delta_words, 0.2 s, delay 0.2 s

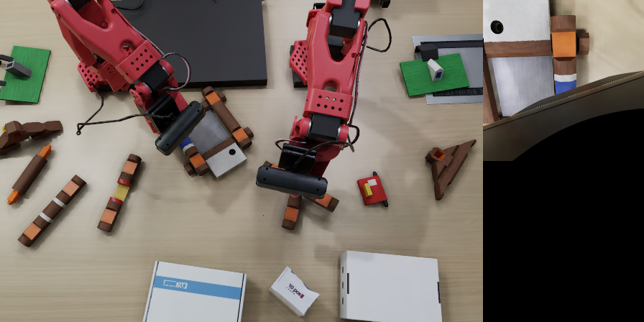R -113 624 298, 2 100 -2, -85 0 -53, 19. L 88 584 195, 0 100 -1, 51 1 86, 34. Camera 641, -1 93 36, 100 1 0

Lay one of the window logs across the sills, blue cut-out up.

R left 2 down 2 close 13 L down 15 near 1 tipaway 0 open 1
